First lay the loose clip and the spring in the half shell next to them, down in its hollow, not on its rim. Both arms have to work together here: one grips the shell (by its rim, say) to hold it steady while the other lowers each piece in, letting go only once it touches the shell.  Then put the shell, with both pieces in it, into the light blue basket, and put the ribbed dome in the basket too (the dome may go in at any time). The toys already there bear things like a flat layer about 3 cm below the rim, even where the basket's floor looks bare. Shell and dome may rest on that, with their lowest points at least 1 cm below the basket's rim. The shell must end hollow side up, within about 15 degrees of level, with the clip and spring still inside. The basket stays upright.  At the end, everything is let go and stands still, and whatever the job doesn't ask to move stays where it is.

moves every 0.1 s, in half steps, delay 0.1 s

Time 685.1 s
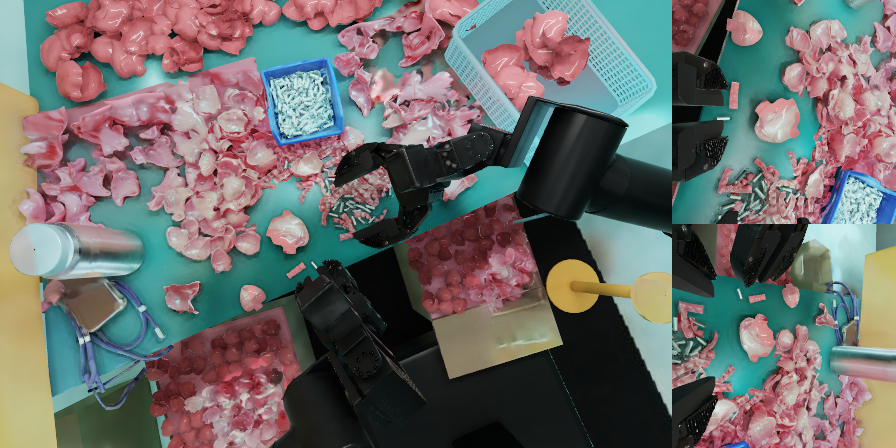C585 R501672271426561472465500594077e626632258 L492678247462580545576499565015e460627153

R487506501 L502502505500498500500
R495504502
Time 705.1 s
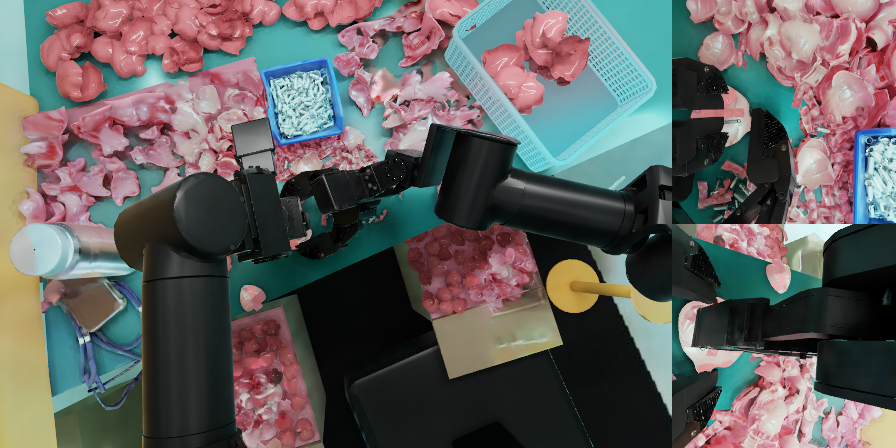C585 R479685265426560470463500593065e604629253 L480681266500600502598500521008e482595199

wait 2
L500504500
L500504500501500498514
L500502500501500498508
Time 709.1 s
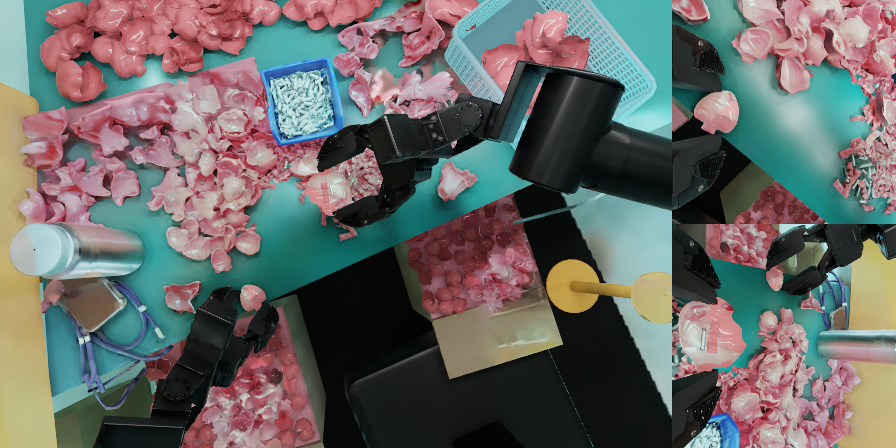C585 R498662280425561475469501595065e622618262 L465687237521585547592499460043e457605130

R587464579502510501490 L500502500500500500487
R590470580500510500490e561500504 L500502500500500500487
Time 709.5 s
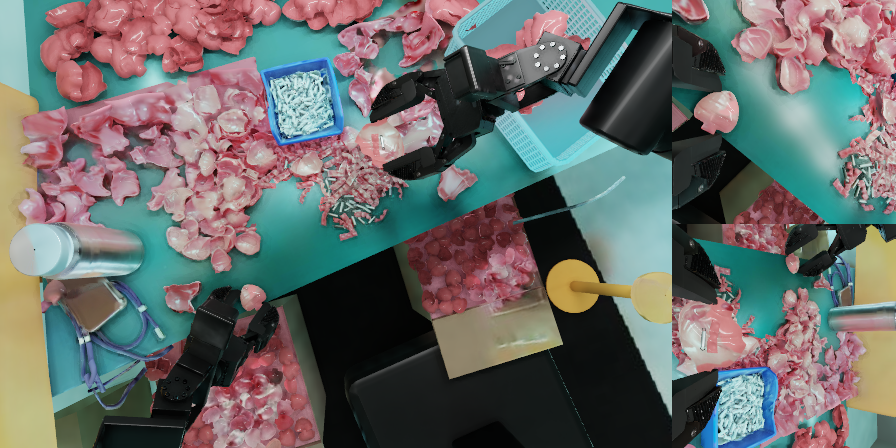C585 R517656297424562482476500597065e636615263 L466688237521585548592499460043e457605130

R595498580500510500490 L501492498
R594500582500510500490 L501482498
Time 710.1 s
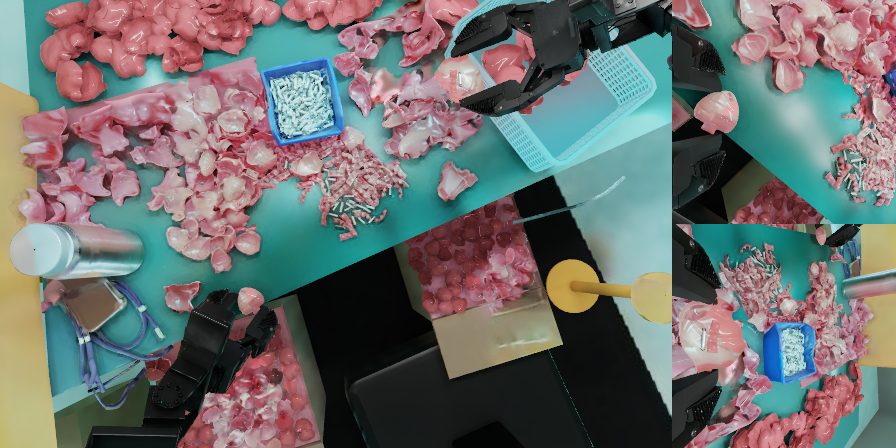C585 R546655321422561489486499599065e649615262 L466680236522586547592499460043e457604129

R598504583499512502490 L498458504
R597502585499512502490 L498470504
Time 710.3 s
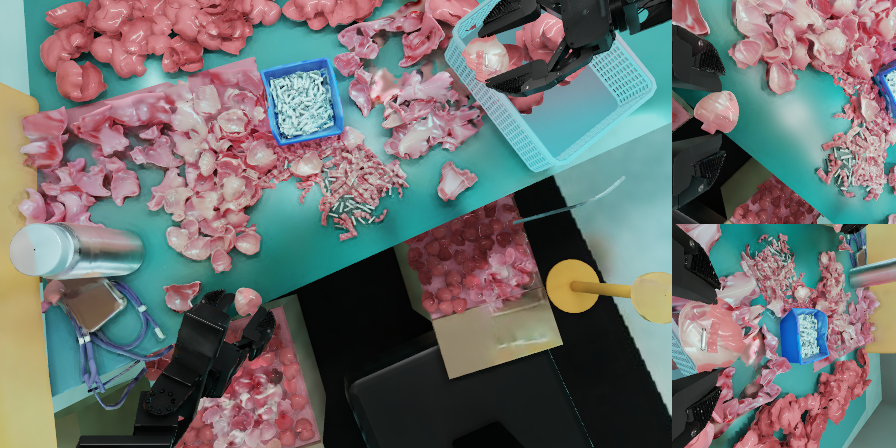C585 R557656329421561492489499599065e651616262 L466676236521586547592499460043e457603129

R590512580499512502490 L499484502
R581520572499512502490 L501490503
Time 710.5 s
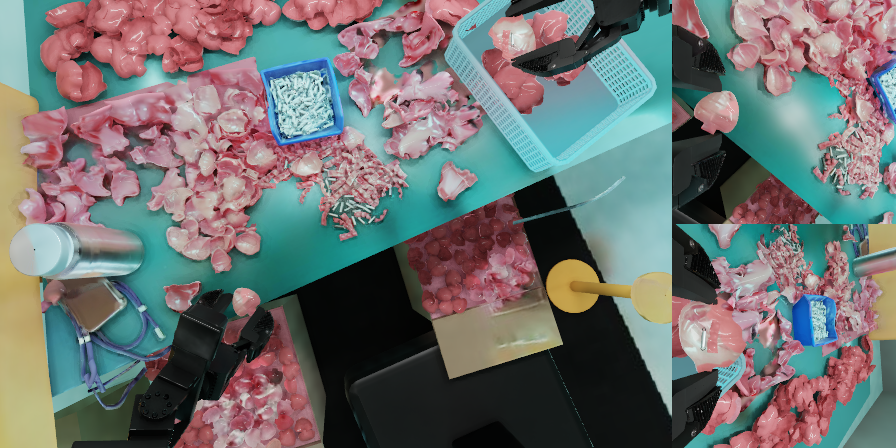C585 R567657337421561494492499600065e649615262 L465674236521586547592499460043e457603129

R551548545497508501490 L502496501
R525566523 L501496503
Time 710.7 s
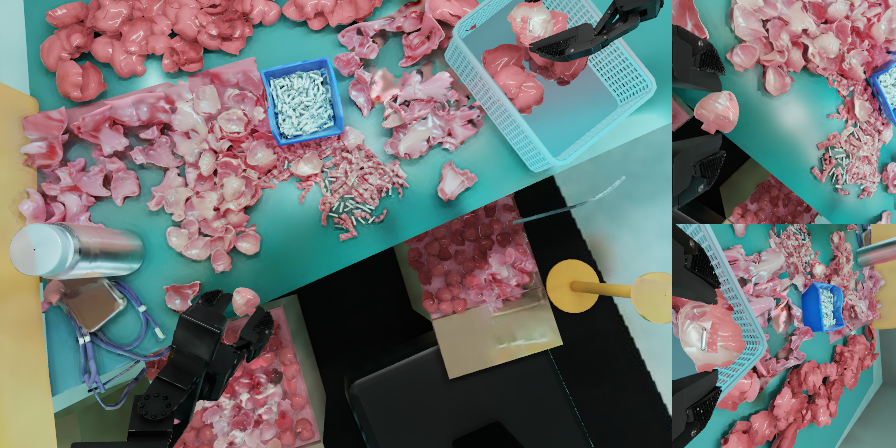C585 R574659344420560497495499600065e645615262 L465673236521586547592499460043e457603129

R507564505 L499496502
R506552502 L499496502
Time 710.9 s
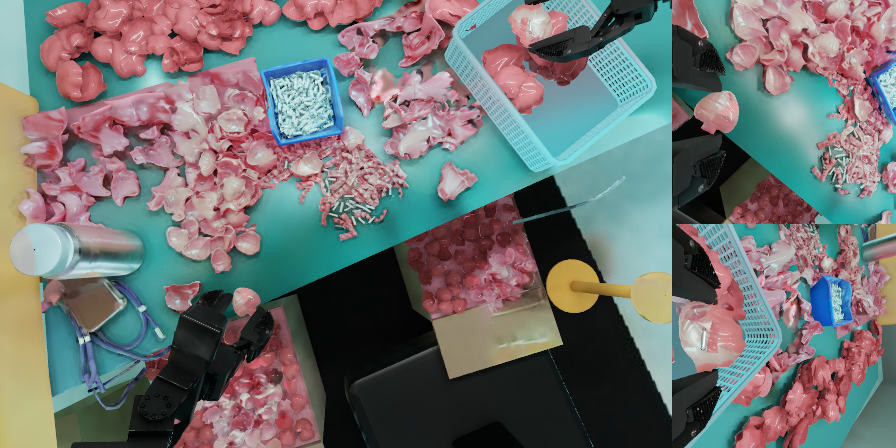C585 R575666345420560497496500600065e640617263 L466673236521586547592499460043e457603129

R504532502 L499496502
R500520500 L499496502
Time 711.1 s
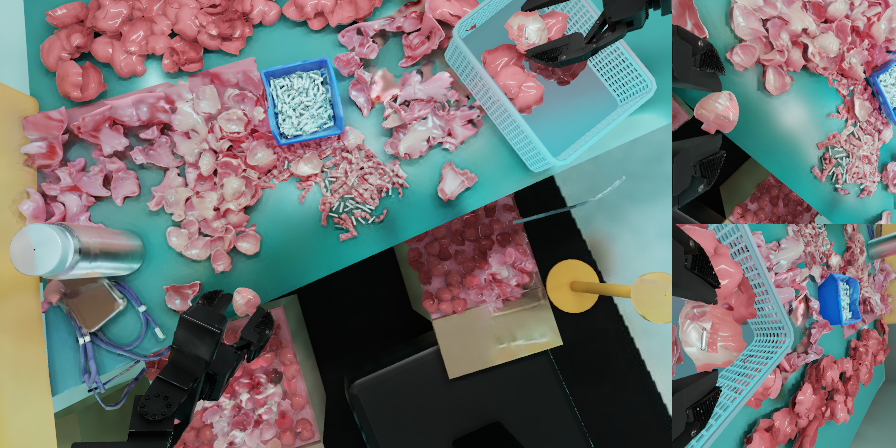C585 R575670345420560497496500600065e637618263 L466673236521586547592499460043e457603129

R501508503 L499496502
L499496502
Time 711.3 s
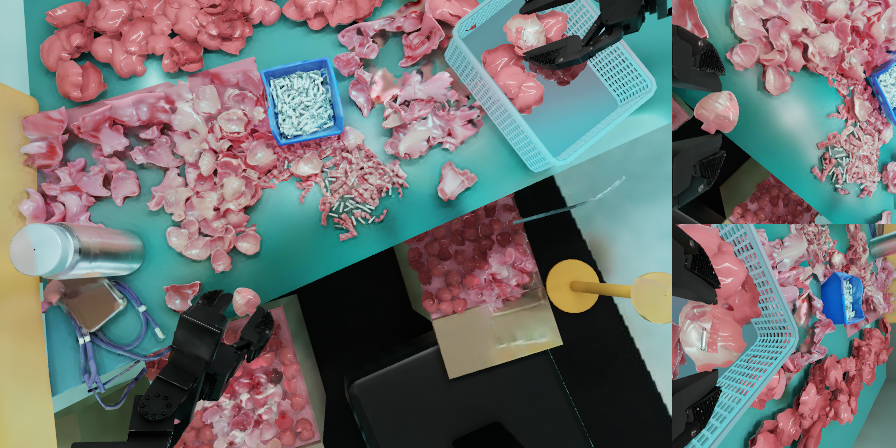C585 R576672345420560497497500600065e634618263 L466673236521586547592499460043e457603129

Re509504499
Re513506499
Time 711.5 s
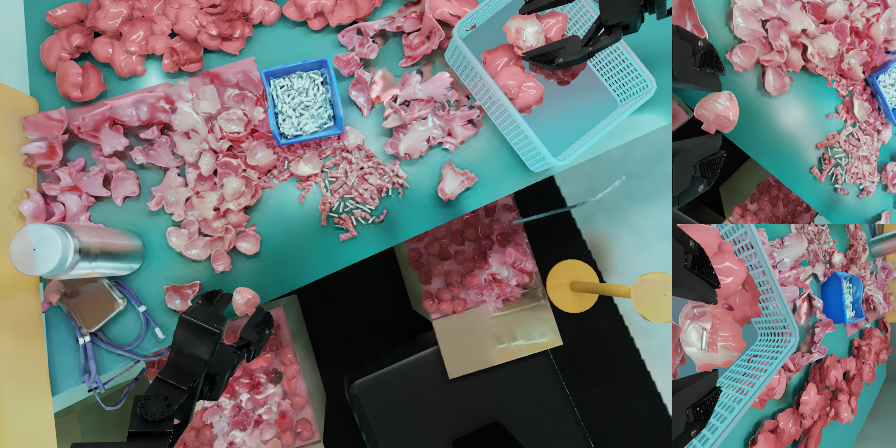C585 R576672345421561497496500600065e634618263 L465673236521585547592499460043e457603129

R494498500498502506490e513506499
Re513504499
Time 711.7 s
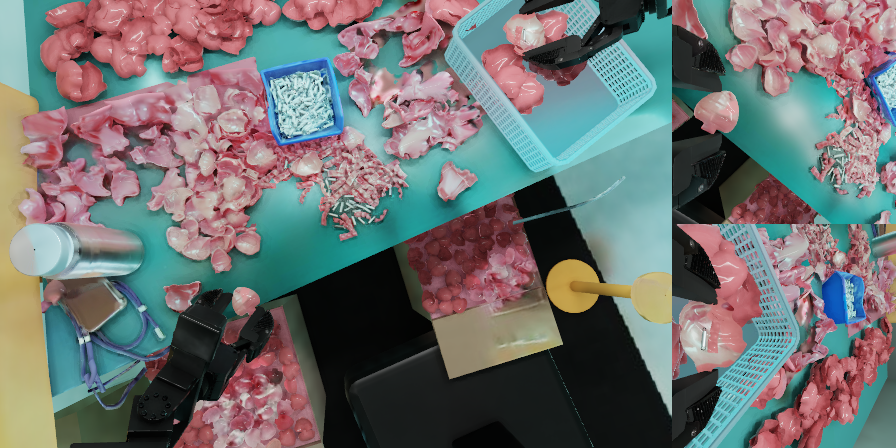C585 R576672346421561497496500600065e634618263 L465673236521585547592499460043e457603129

R494500498e513502499
R494500498e513500501
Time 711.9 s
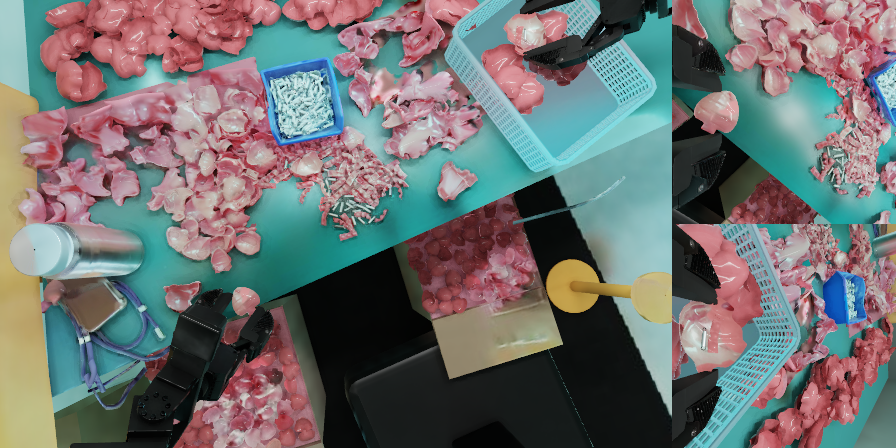C585 R576672346421561498497500600065e634619263 L465673236521585547592499460043e457603129

R496500498e511498500
Re513498501
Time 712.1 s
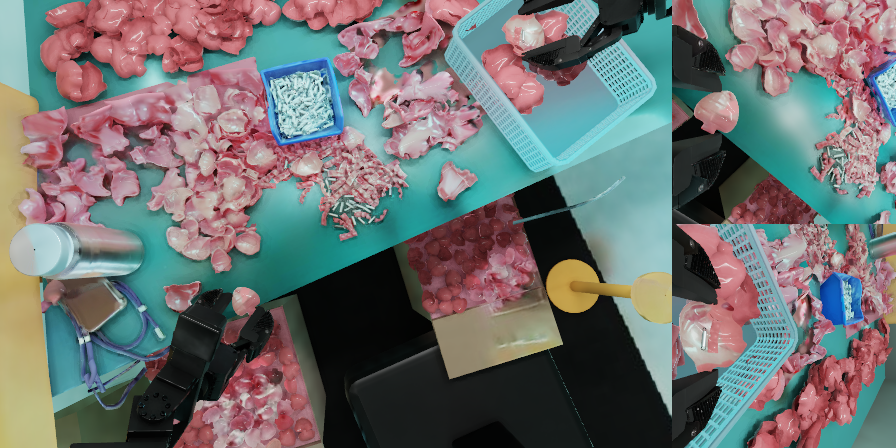C585 R575672345420560497496500600065e634619263 L465673236521585547592499460043e457603129

Re511498500
Re511498500
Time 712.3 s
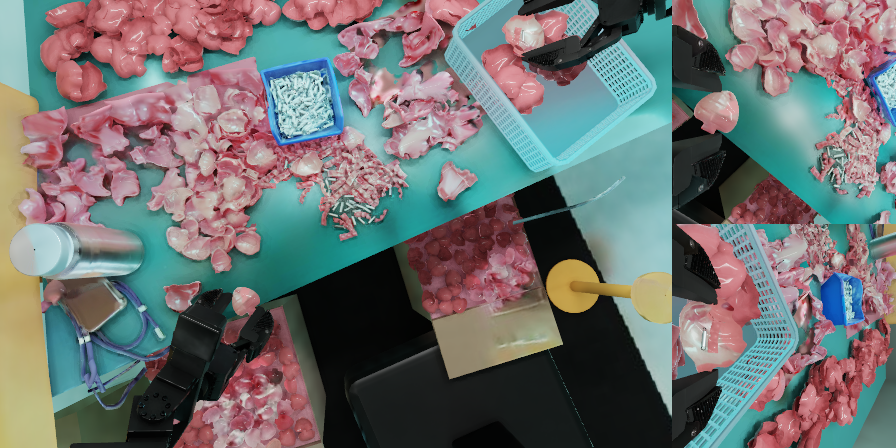C585 R575672345420560497496500600065e634619263 L465673236521585547592499460043e457603129

Re511498500
R499500502500502500514 L510496506
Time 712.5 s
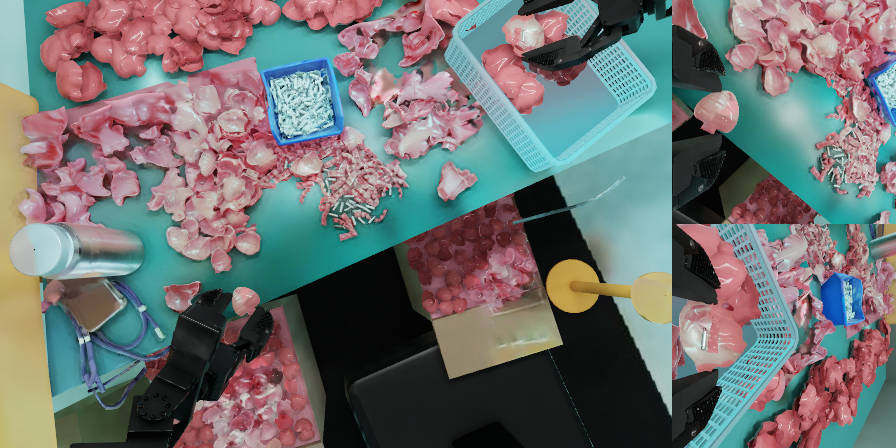C585 R575672345420560497496500600065e634619263 L465673236521585547592499460043e457603129

R499502502500502500510 L523490514501502498490
R500502500500500500507 L549478533502508496490
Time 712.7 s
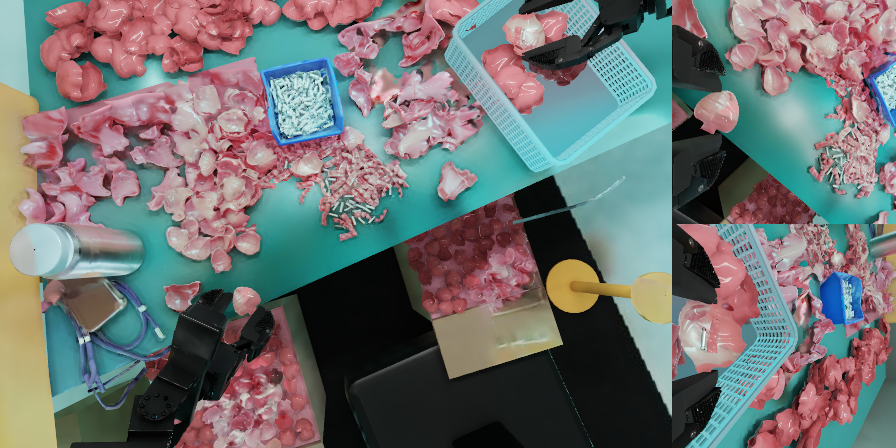C585 R575671345420560497497500600069e634619263 L467672237522585548592499460043e457602130

L569472548504512495490
L588464560507514494490
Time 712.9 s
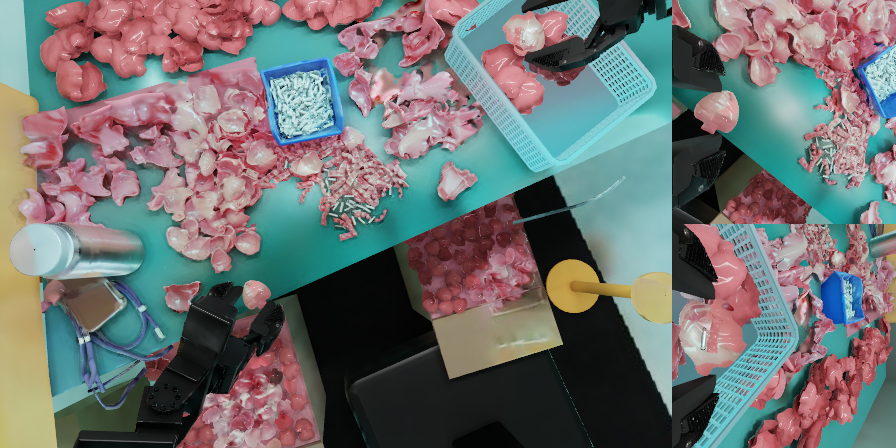C585 R576672345420560497497500600074e635619262 L472670241525584547591497458043e456601133

L595460563507514494490
R500490500 L600458567507516494490
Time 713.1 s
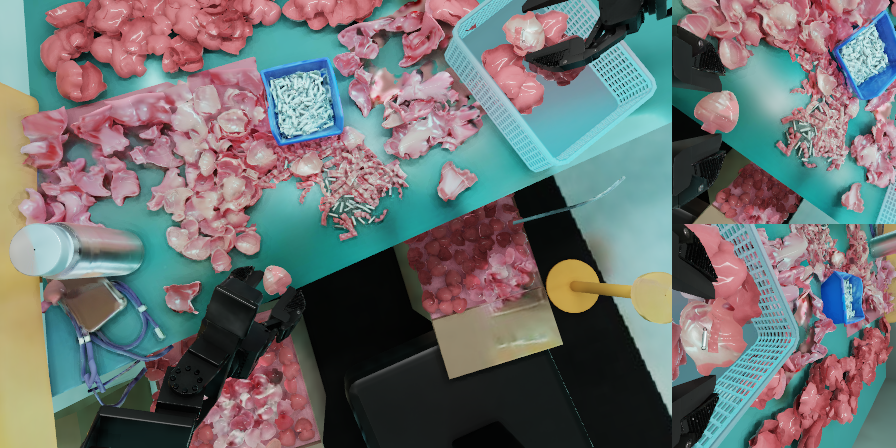C585 R576672345420560497497500600074e634619263 L481666247529583548589496454043e456600139

R503480499 L597458568507516492490
R509450499e553504498 L600464567507514492490e506508576
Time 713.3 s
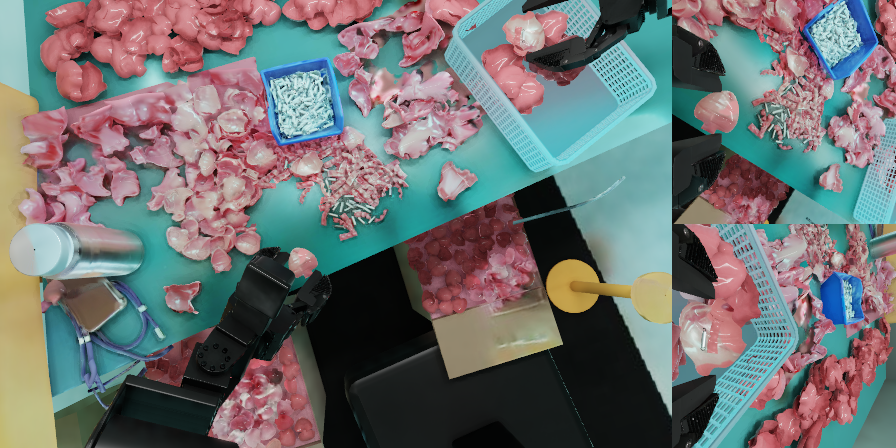C585 R576670345420560497497500600074e636619262 L491662253534581548586495449043e456598146

R512430498 L600470567507514492490e510516580
R532424490 L607482566507514492490
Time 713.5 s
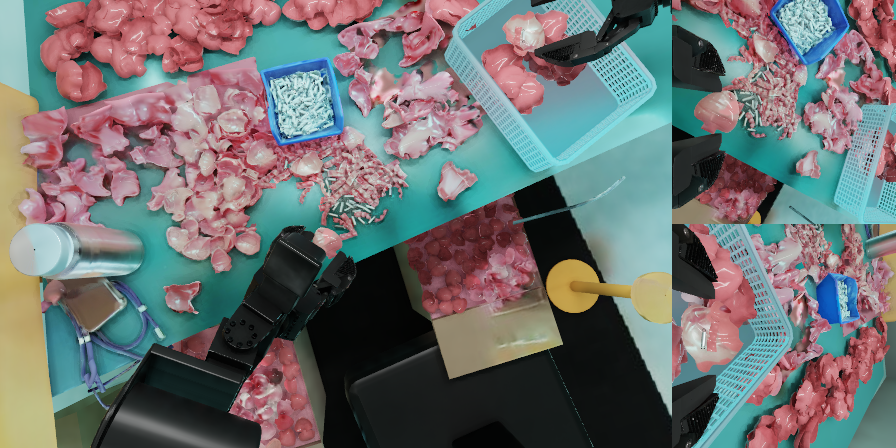C585 R578665345421561497497501600074e641619262 L501658261538578549583495445043e457598154

R558430480 L606486567507512492490
R591456468 L609492566507514492490
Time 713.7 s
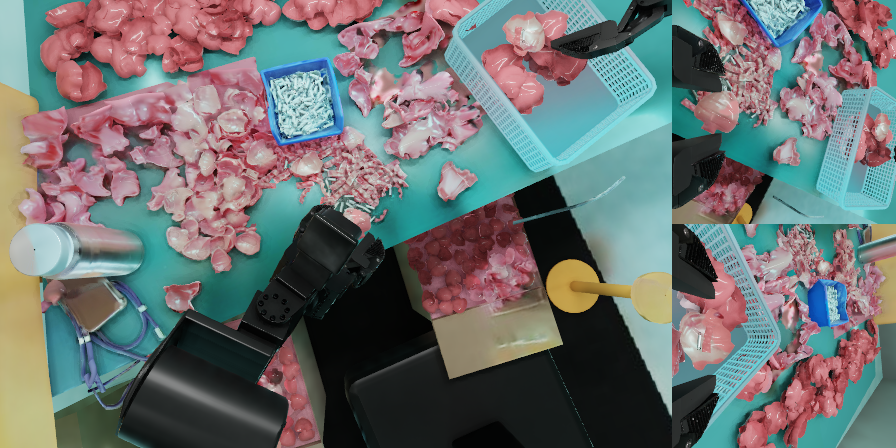C585 R582657344420560497497500600074e649618261 L511656268542576550581494441043e458599162

R601474459 L606498567507514492490
R604486456 L607504566507512494490e537534584
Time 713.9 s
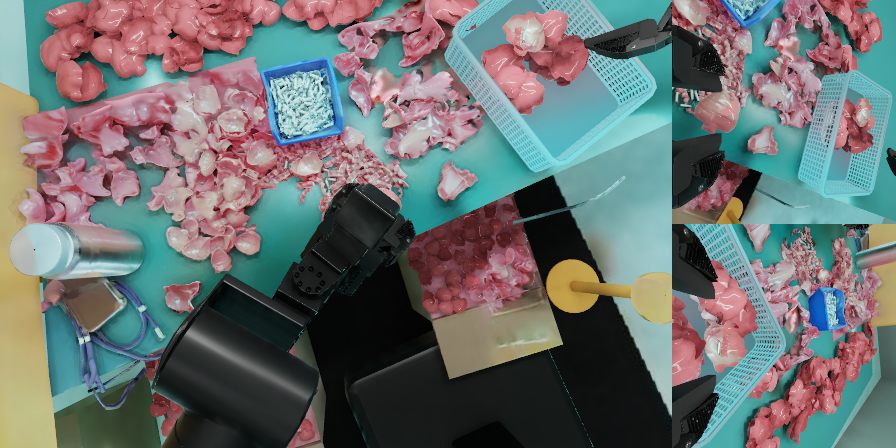C585 R592653341420560498497500600074e659619258 L522654275546573550578494437043e461600170

R599486459 L607508566509512495490e542540582
R581488466 L610508565508512490490
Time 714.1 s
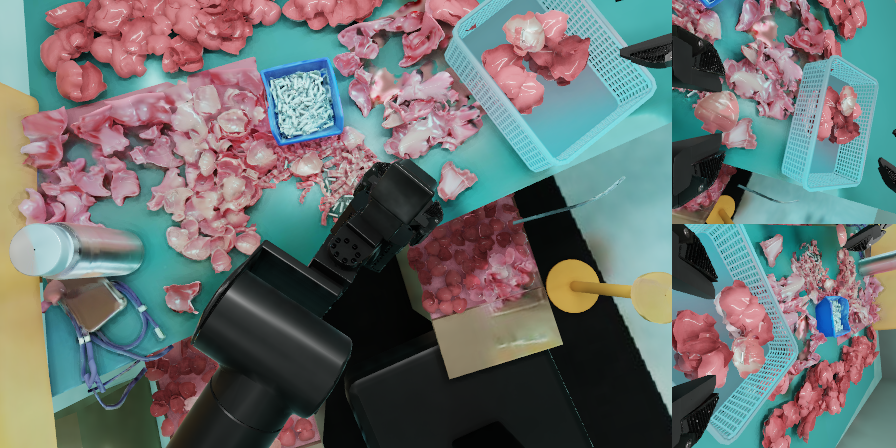C585 R603651337420560497497500600074e669619254 L532654282550571550575495434043e465603179

R566490475 L607508566507512492490
R540494482 L606508567509512493490
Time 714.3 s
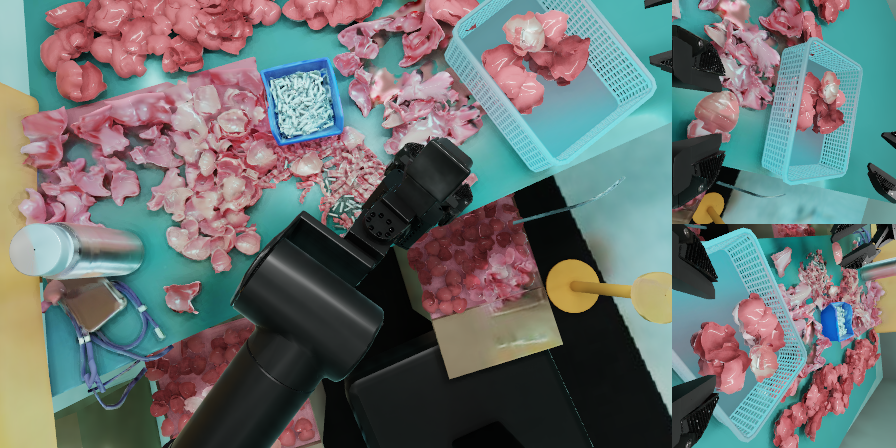C585 R611650334420560497497500600074e675618251 L543654289554567551572494431043e470606186

R526496489 L607510566509512493490e567534573
R509498493 L605514565507510494490e573538569
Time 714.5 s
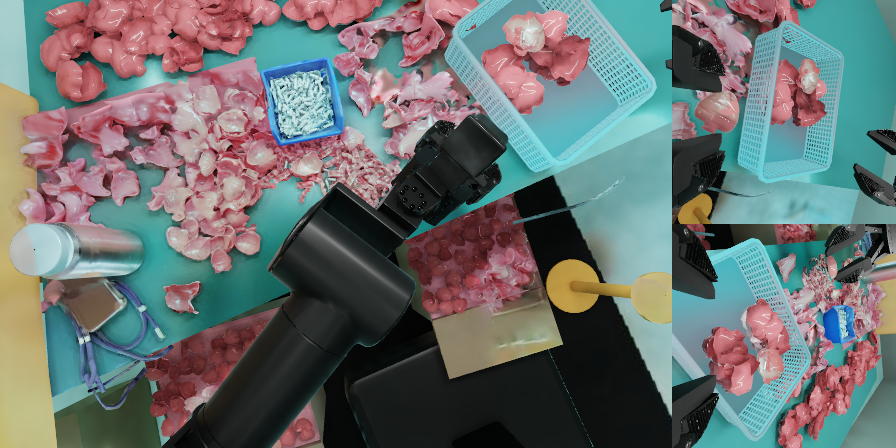C585 R615649332420560498497500600074e678617249 L554654296558564551569496428043e476608194

L610508565509510493490
L610504565509510493490
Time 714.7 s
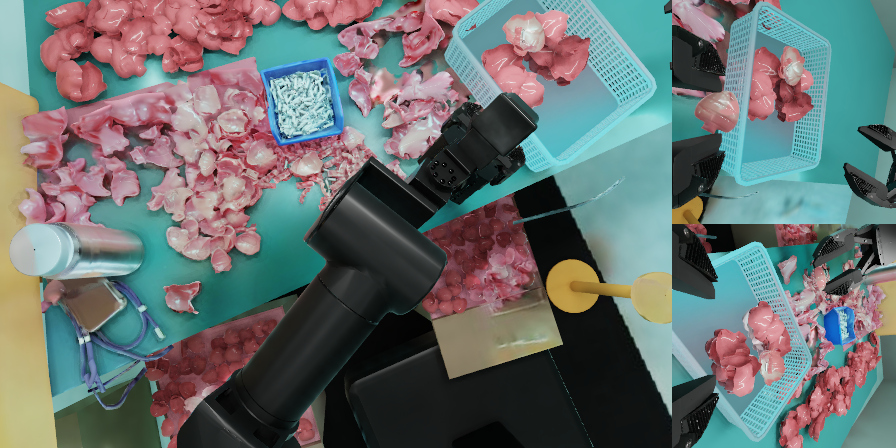C585 R616649332420561497497500600074e679617249 L564655303561561551566496425043e483611201

L605508565509510493490
L600522561509510495490
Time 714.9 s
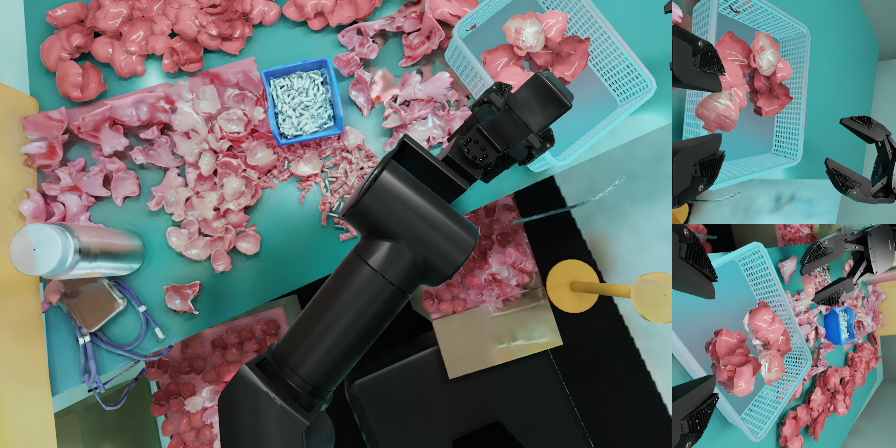C585 R616649332420560497497500600074e679617249 L575655310564557551564497423043e492612206

L592538555509508495490
L556562532503504497490e565542520
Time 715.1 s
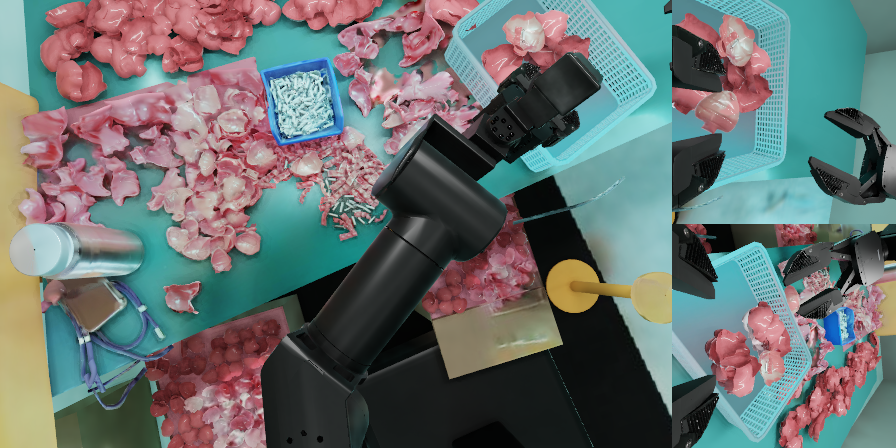C585 R616649332420560497497500600074e679617249 L585656317567554551561499421043e501614211

L525578508
L506566500
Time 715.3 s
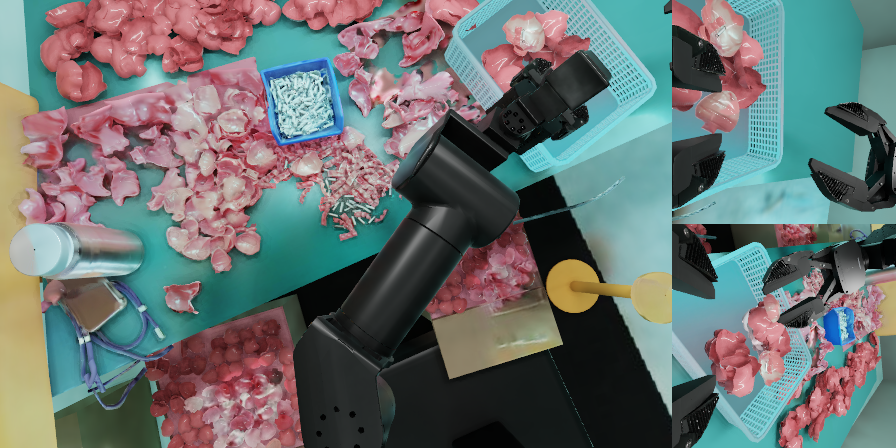C585 R616649332420560497497500600074e679617249 L589662319568553551560500420043e507618213

L506548496
L506532496
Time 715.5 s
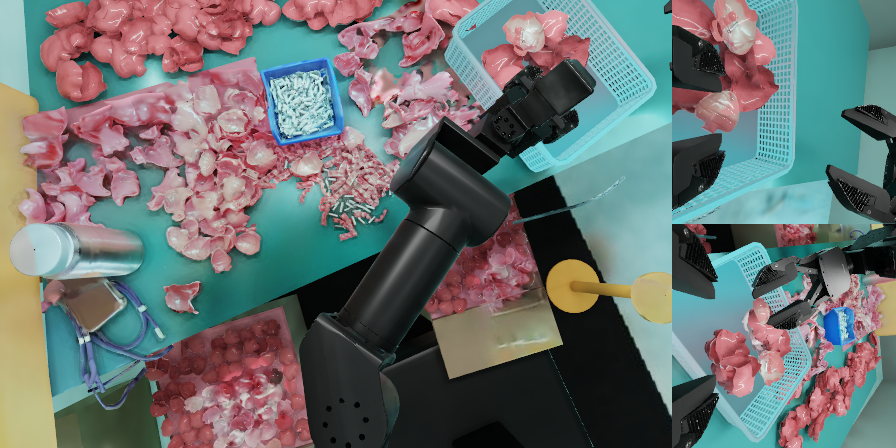C585 R616649332420560497497500600074e679617249 L589668320568553551560499420043e508621213

L506522496
L505512498
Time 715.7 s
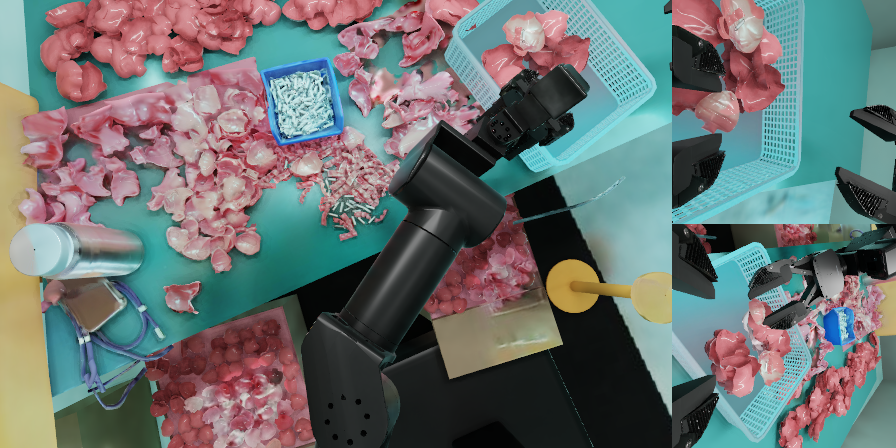C585 R616649332420560497497500600074e679617249 L589670320568553551560499420042e509622212

L505508498
L505506498
